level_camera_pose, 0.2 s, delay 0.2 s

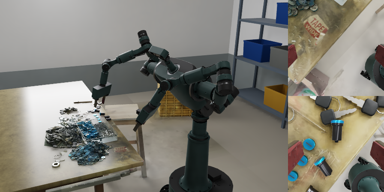R -308 747 1892, -22 97 14, 53 0 85, 72. L -23 682 1414, -45 87 22, 44 0 90, 86. Base. Camera 817, 0 34 94, 100 0 0
R423687723478597514553500585072 L494671604455587522544500590086 B500500500

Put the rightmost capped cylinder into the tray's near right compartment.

R422691724478597514554500584036 L494671604455587522544500590085
